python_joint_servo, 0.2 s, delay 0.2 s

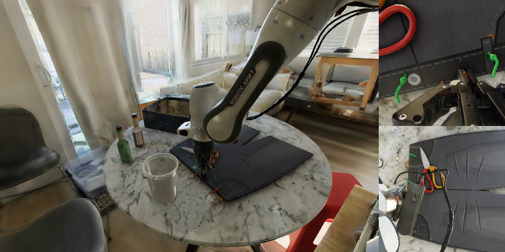R joints 2 24 14 -129 -13 153 -48, 518 156 33, 1 -1 -100, -96 29 -1, 7. Camera 112 516 515, 72 -53 -45, -61 -79 -3
arm.servo_j([0.027, 0.425, 0.247, -2.248, -0.233, 2.663, -0.831])
arm.gripper.move(0.007)

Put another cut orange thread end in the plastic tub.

arm.servo_j([-0.008, 0.252, 0.314, -2.249, -0.134, 2.493, -0.882])
arm.gripper.move(0.000)
